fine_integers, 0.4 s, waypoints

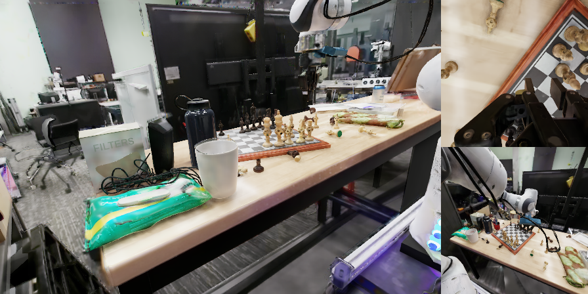R 473 -148 164, 1 1 -100, -24 97 1, 28. Camera -70 582 273, 82 -48 -31, -53 -84 -9
47275,-14764,16387,-3831,31055,111,2814

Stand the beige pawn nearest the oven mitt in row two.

52900,-27439,14480,-363,31378,183,2839
